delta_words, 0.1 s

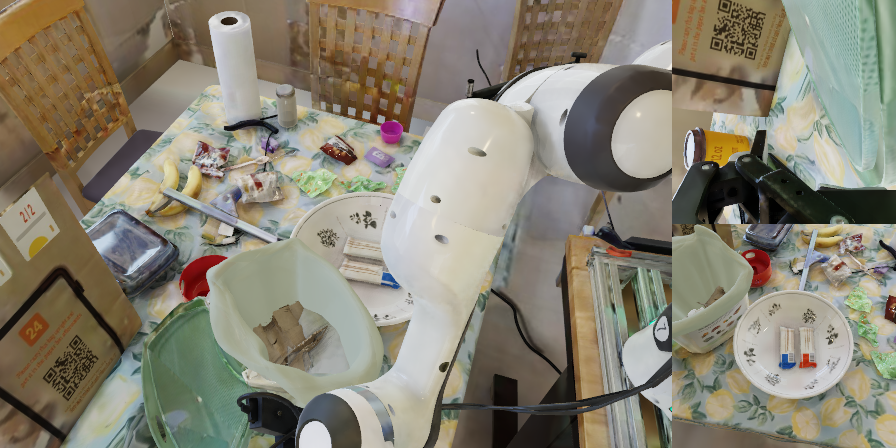R -191 767 216, -76 54 37, 59 80 6, 86. Camera 902, 0 76 65, 100 0 0

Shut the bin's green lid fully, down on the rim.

R left 19 up 30 near 11 tipnear 5 cw 4 tipleft 11 close 1
